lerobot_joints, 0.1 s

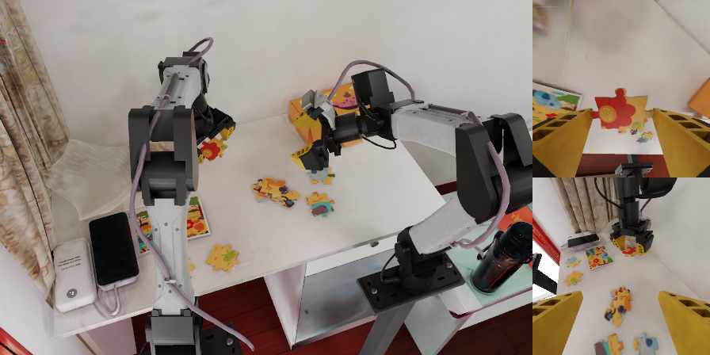R joints 1 74 42 -14 -54 -40, 306 -99 184, 39 82 -41, 90 -43 1, 93. L joints -19 126 111 -68 9 -46, 425 66 101, 7 -19 -98, 44 -88 20, 75. Camera -301 187 852, 61 -21 -77, -33 -94 0
{"right_j1.pos": 1.0, "right_j2.pos": 73.9, "right_j3.pos": 42.4, "right_j4.pos": -13.9, "right_j5.pos": -54.5, "right_j6.pos": -40.3, "right_grip.pos": 99, "left_j1.pos": -18.9, "left_j2.pos": 125.9, "left_j3.pos": 111.0, "left_j4.pos": -67.9, "left_j5.pos": 9.2, "left_j6.pos": -46.0, "left_grip.pos": 79}

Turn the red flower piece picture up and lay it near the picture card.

{"right_j1.pos": 2.3, "right_j2.pos": 76.4, "right_j3.pos": 49.5, "right_j4.pos": -25.0, "right_j5.pos": -44.6, "right_j6.pos": -33.3, "right_grip.pos": 100, "left_j1.pos": -20.9, "left_j2.pos": 136.6, "left_j3.pos": 115.7, "left_j4.pos": -68.5, "left_j5.pos": 0.8, "left_j6.pos": -47.2, "left_grip.pos": 73}
